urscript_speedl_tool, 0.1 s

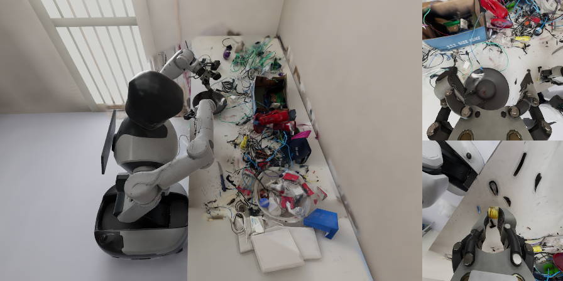R -63 1131 917, -14 98 12, 71 2 70, 18. L 34 943 1140, 76 59 -27, -35 2 -94, 121. Camera 1184, 0 80 61, 100 0 0

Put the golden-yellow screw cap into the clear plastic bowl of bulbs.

speedl(in_tool([-0.007, -0.008, 0.023, 0.02, 0.00, 0.01]), a=5) # right
rq_move(255) # right
speedl(in_tool([0.000, 0.000, 0.000, 0.00, 0.00, 0.00]), a=5) # left
rq_move(0) # left
